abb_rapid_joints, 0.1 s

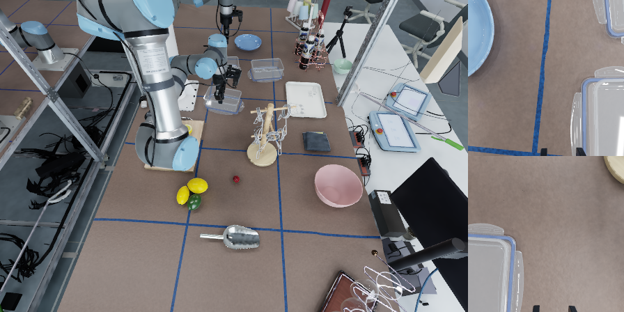R joints 23 -71 126 -103 105 82, 291 -200 162, 1 1 -100, -19 -98 -1, 31. L joints -30 -85 -131 -96 -110 -74, 281 364 154, 0 0 -100, 9 -100 0, 31. Camera 396 -1134 1002, -2 57 -82, 100 5 1
T_ROB_R: MoveAbsJ [23.4,-70.7,126.4,-103.2,104.6,82.5], vmax, fine, tool0;
T_ROB_R: g_MoveTo 30.9;
T_ROB_L: MoveAbsJ [-29.5,-85.4,-131.1,-96.3,-110.0,-74.3], vmax, fine, tool0;
T_ROB_L: g_MoveTo 30.9;

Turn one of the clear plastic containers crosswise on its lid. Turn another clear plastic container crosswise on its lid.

T_ROB_R: MoveAbsJ [19.4,-61.8,120.0,-105.4,102.2,86.0], vmax, fine, tool0;
T_ROB_R: g_MoveTo 30.4;
T_ROB_L: MoveAbsJ [-23.1,-91.4,-130.8,-92.0,-105.6,-81.2], vmax, fine, tool0;
T_ROB_L: g_MoveTo 30.5;
